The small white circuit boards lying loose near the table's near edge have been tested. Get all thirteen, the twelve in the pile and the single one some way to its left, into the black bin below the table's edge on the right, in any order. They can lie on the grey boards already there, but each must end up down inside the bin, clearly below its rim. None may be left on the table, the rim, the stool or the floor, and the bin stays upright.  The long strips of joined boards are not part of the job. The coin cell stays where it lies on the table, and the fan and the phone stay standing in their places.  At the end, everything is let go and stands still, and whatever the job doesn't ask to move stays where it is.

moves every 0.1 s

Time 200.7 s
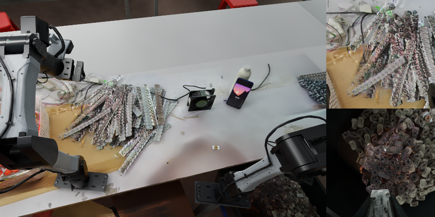C555 R640715317506599512586501449016 L421632379503587549600502491098

R541531500503525497500
R540533500503525497500
R540534500503524497500
R539536500502523496500
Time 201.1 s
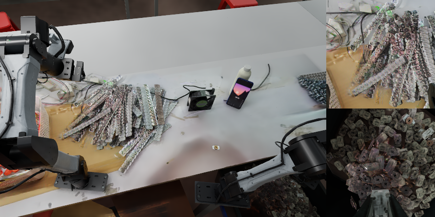C555 R651723316510599513573502432016 L421632379503587549600502491098

R537538500502522496500
R536540500502521496500
R534542498501518496500
R534543498501515496500
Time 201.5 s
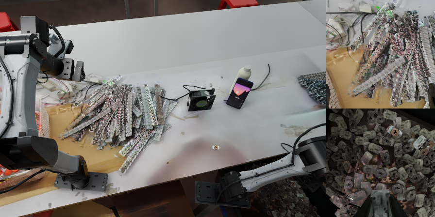C555 R662735317514598514559503419016 L421632379503587549600502491098

R532543498500512496500
R529545499500509496500
R526546499500506496500
R523546499500505496500
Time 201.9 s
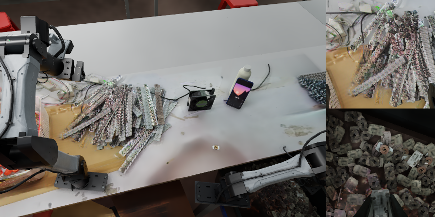C555 R671747317518597514554502416016 L421632379503587549600502491098

R516535498500504497500
R513532498500503497500
R511530499500503497500
R511532499500503497500
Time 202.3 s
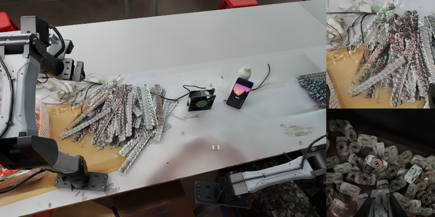C555 R676755317521597514553501415016 L421632379503587549600502491098

R506530499500503498500
R503527498
R503524498
R504522499
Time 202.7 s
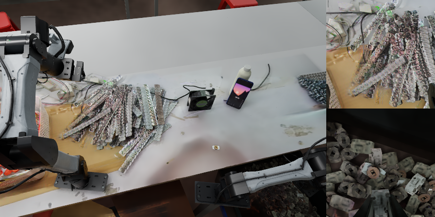C555 R678760318521597515553501415016 L421632379503587549600502491098

R502522498
R500522498
R499521498
R498520498
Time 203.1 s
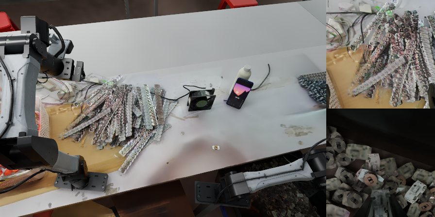C555 R679762318522596515553501415016 L421632379503587549600502491098

R497519498500502499500
R497518498500502499517
R497517497500502500517
R495517497500502500511
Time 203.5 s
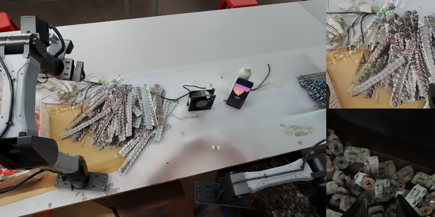C555 R680763318523596515553500415032 L421632379503587549600502491098

R495516497
R495515498
R494515498
R494515498
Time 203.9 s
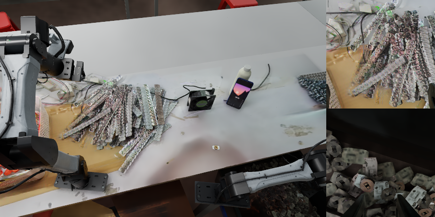C555 R680764318524596515553500415032 L421632379503587549600502491098

R493514498
R495509498
R497504499
R498501499
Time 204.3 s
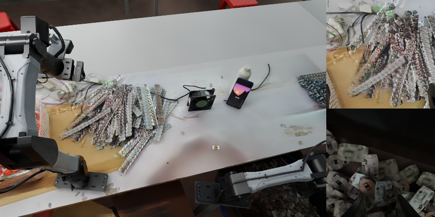C555 R679767318523596515552501414032 L421632379503587549600502491098

R498501499
R498500499
hold
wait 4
R497490498499500501500
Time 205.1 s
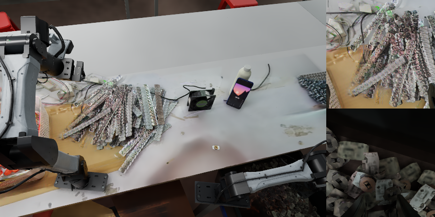C555 R678767317523596515551501414032 L421632379503587549600502491098

R494480497
R489462497498500502500
R491443497498501501500
R492427498499503499500
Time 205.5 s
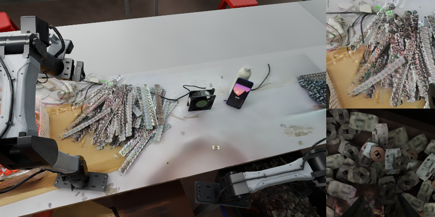C555 R671761316518598513551502414032 L421632379503587549600502491098

R488423499499505498500
R475428498498506501500
R466435497498507503500
R460441500497508504500
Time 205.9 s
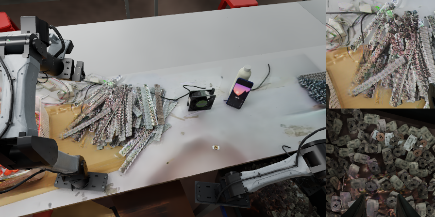C555 R664739314519598510545501411032 L421632379503587549600502491098

R456443501497509504500
R457450502498509504500
R458455501498509504500
R460463501498509504500
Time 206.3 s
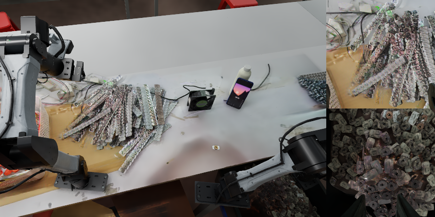C555 R651725316516598508538501407032 L421632379503587549600502491098

R459467501498508504500
R459470502498508503500
R459471503498508503500
R458473504498509503500
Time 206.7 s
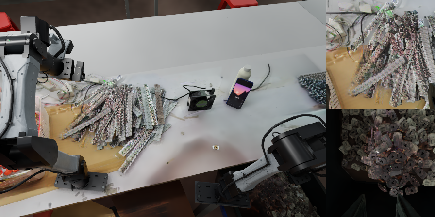C555 R638716317513599506531501405032 L421632379503587549600502491098

R457474504498509503500
R456476504498509503500
R455478504498509503500
R455480505498510504500
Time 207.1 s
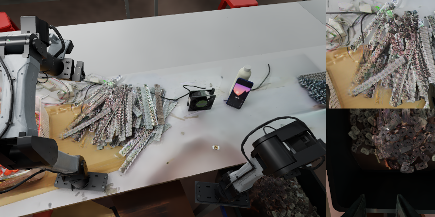C555 R625710321512599504525501403032 L421632379503587549600502491098

R454482505498510504500
R454484507498510504500
R454485507498511504500
R454486508498511504500
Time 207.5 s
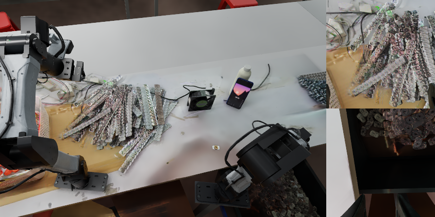C555 R612706326508600504519502402032 L421632379503587549600502491098

R455488509497511504500
R455489510497512504500
R456490510497512503500
R457491510497513503500
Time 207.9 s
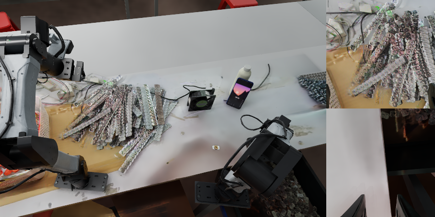C555 R598703333505600503513502401032 L421632379503587549600502491098

R458492510497513502500
R460493511497513502500
R461493512498513502500
R462493513499513502500
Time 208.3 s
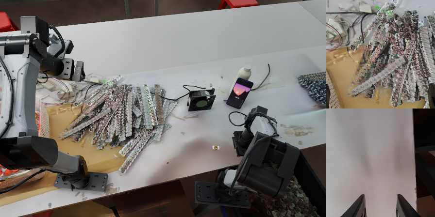C555 R584703338502600501507500400032 L421632379503587549600502491098

R464492514499512502500
R475492511500510501500
R478493510500509501500
R479493508500508501500
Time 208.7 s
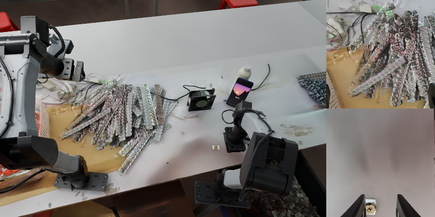C555 R576702342501600500500500400032 L421632379503587549600502491098

R478493508500506501500
R482493508500506502500
R489494505500505501500
R490494504499504501500
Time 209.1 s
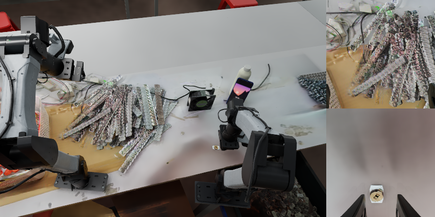C555 R571702344499600500496500400032 L421632379503587549600502491098

R490494503
R489493504
R490493503
R490493503500501501500
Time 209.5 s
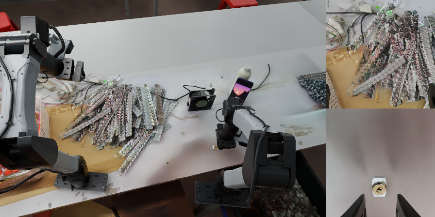C555 R568702345499600500495500400032 L421632379503587549600502491098

R492494502
R493494502
R494494502
R495494502
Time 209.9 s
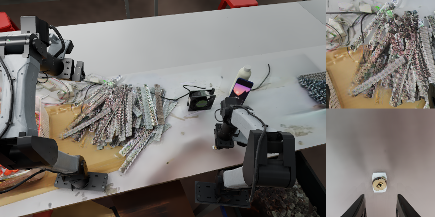C555 R566702345498600500494500400032 L421632379503587549600502491098

R497493502
R498494502
R498494502
R498494502
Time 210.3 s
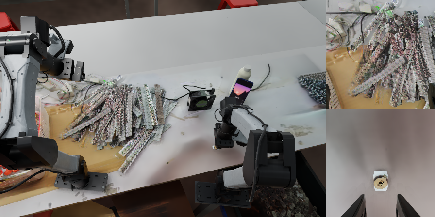C555 R566702346498600500494500400032 L421632379503587549600502491098

R498495501
R499497499
R499499497
R500499498
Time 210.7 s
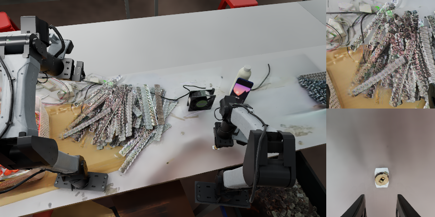C555 R565701346498600500494500400032 L421632379503587549600502491098

hold
hold
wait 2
R500509501501502500500
R501518502501503500500
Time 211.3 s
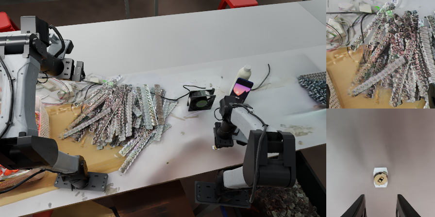C555 R565701346498600500493500400032 L421632379503587549600502491098

R501523501500503500500
R501525499
R501518500
R501511501
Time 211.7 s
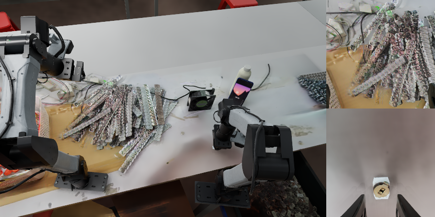C555 R565706346498600499492499400032 L421632379503587549600502491098

R501508501
R501507499
R501507497
R501507496
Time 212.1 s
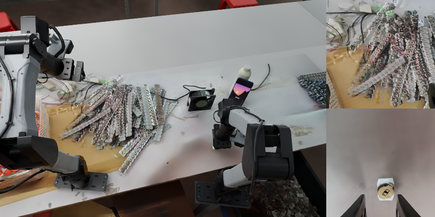C555 R565707347498600500492500400032 L421632379503587549600502491098

R501509496
R500510498
R500510500
R500509501
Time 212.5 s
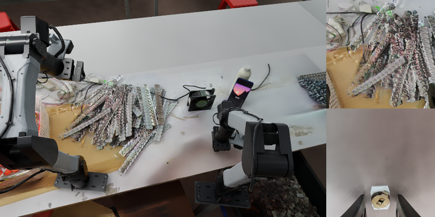C555 R565710346498600499492499400032 L421632379503587549600502491098

R501506502501501500478
R501504501501501500478
R500504498500501500488
R500504497500500500495
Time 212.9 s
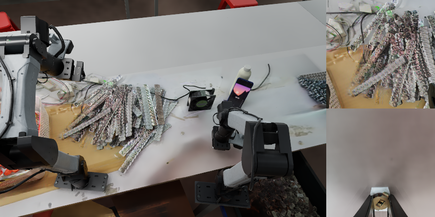C555 R565710346498600500491500400016 L421632379503587549600502491098

R500504497499500500495
R500504496499500500495
R500497496499500500505
R501490497
R502480497
R503470498
R507467500
R511471498
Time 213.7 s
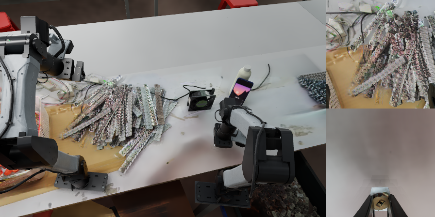C555 R566704347498600501490501401016 L421632379503587549600502491098

R509482494
R504489493498498500500
R501492497499497500500
R501492500
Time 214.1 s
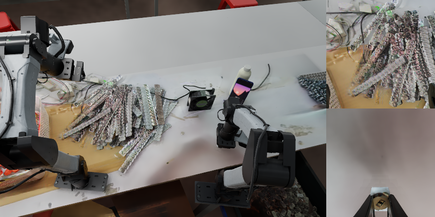C555 R568702345498600499488498401016 L421632379503587549600502491098

R501492502
R500492503502497500500
R501493503
R500495501
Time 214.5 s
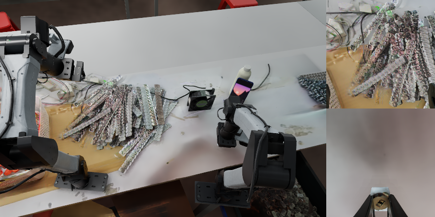C555 R568700345498600500491500400016 L421632379503587549600502491098

R500498500
hold
hold
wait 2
R511500496
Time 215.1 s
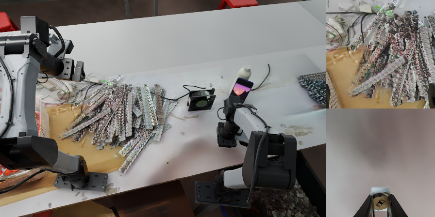C555 R568700345498600500491500400016 L421632379503587549600502491098

R522500492500501499500
R532500485500500498500
R536502479499498497500
R537505474497496496500
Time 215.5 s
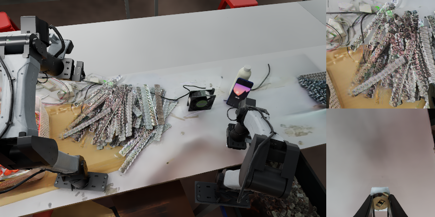C555 R579698342499600503486503401016 L421632379503587549600502491098

R537508471496495496500
R538508470496494496500
R538508471496493496500
R538509473497492495500
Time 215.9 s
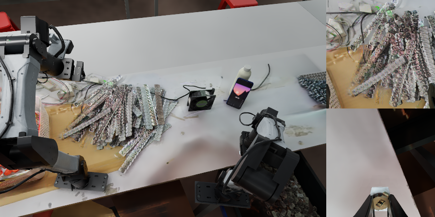C555 R590699335501600502484502401016 L421632379503587549600502491098

R538510475497492495500
R539511477498492495500
R540513480498493495500
R542515482498493495500
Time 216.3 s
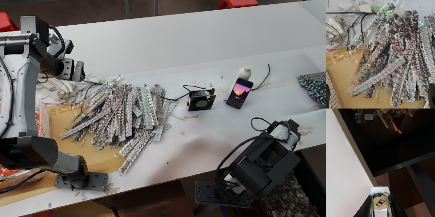C555 R603701325504600501486501401016 L421632379503587549600502491098

R542516484498493495500
R545515487498493495500
R548514490499493494500
R551513493500494493500
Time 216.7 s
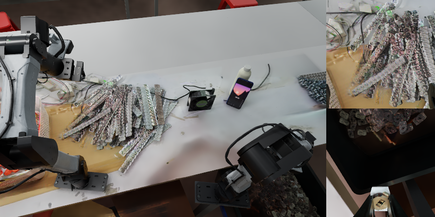C555 R614705319504600499488500401016 L421632379503587549600502491098

R552514494500495492500
R551516494500495492500
R550517494500495493500
R550519495499496493500
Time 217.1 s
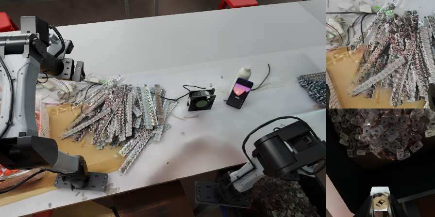C555 R628710316507600500490500401016 L421632379503587549600502491098

R550520496499496493500
R550521497500497493500
R548523496500497493500
R547525497500498493500
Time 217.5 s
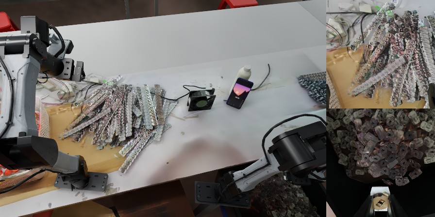C555 R641716314511599500491501400016 L421632379503587549600502491098

R546526498499498493500
R545529499499498494500
R544530499499498494500
R542532498499499494500
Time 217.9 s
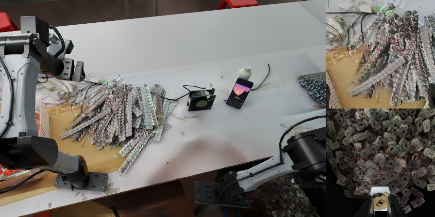C555 R653723313514599500492501400016 L421632379503587549600502491098

R539534498499499494500
R538536499499499494500
R537537499499499494500
R535539500499499494500
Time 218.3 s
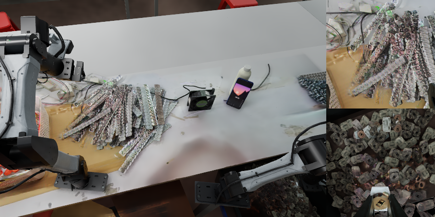C555 R665735312517599500493501400016 L421632379503587549600502491098

R534540500499499494500
R532541500499500494500
R529543500499500494500
R527545500499500494500
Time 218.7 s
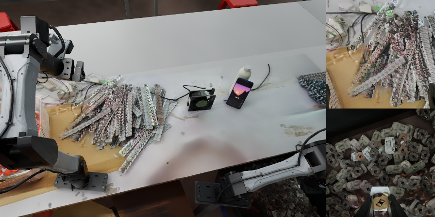C555 R673746313520598500494501400016 L421632379503587549600502491098

R524544500499500494500
R518533500499500495500
R514529500499500495500
R513525500499500495500
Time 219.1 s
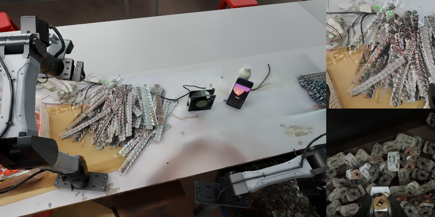C555 R678755313523597500494501400016 L421632379503587549600502491098

R513527500499500496500
R509527499499501497500
R505522498
R503519498
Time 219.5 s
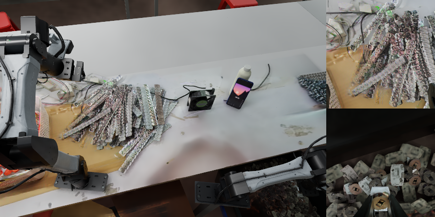C555 R681760313524597500494501400016 L421632379503587549600502491098

R503518498
R504519498499501497500
R503520498
R502520498
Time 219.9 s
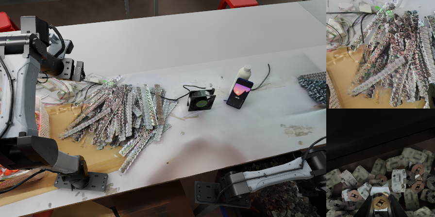C555 R682763313525597500494501400016 L421632379503587549600502491098

R502518498499501498517
R502516498499501498517
R501514498499501498511
R500513498
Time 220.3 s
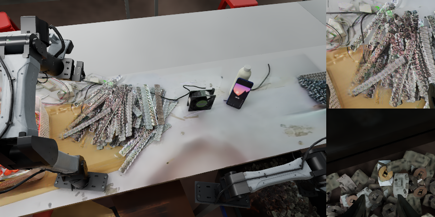C555 R683764314525597500494501400032 L421632379503587549600502491098

R499512498
R499512498
R498512497
R498512497
